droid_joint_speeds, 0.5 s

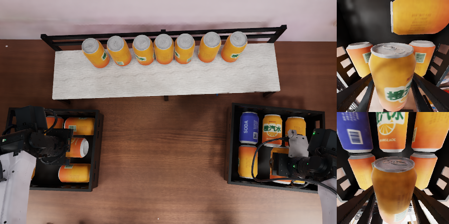R joints -23 95 70 -65 0 -17, 271 -363 110, 1 -1 -100, -10 -99 1, 65. L joints 16 102 80 -67 1 -72, 317 339 110, 1 -2 -100, 100 -2 1, 66. Camera 297 -4 849, 19 2 -98, 1 -100 -1

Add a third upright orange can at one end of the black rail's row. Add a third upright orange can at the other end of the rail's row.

[0.08, 0.02, 0.13, 0.14, -0.08, 0.06, 0.74, -0.08, 0.01, 0.14, 0.17, -0.10, 0.11, 0.74]
